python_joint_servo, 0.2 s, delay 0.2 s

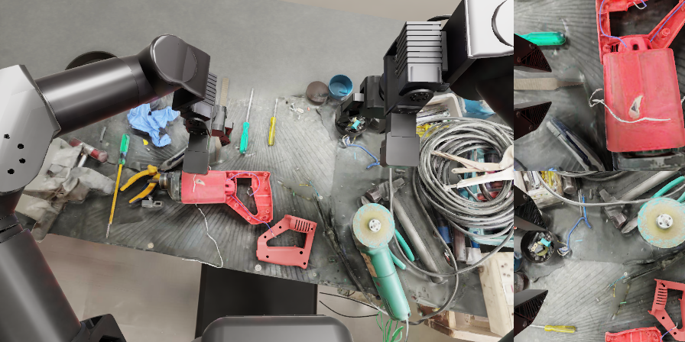R joints 65 -140 -71 -83 -11 -51 85, 455 -168 214, 0 0 -100, 0 100 0, 70. L joints 62 154 41 -86 -2 -40 -47, 447 150 53, -1 0 -100, 1 100 0, 36. Camera 215 24 866, 19 2 -98, 9 -100 0
right.servo_j([1.143, -2.445, -1.243, -1.443, -0.194, -0.883, 1.482])
right.gripper.move(0.070)
left.servo_j([1.076, 2.689, 0.719, -1.492, -0.042, -0.692, -0.815])
left.gripper.move(0.036)

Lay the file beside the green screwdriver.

left.servo_j([0.888, 2.524, 0.679, -1.600, -0.019, -0.800, -0.877])
left.gripper.move(0.070)
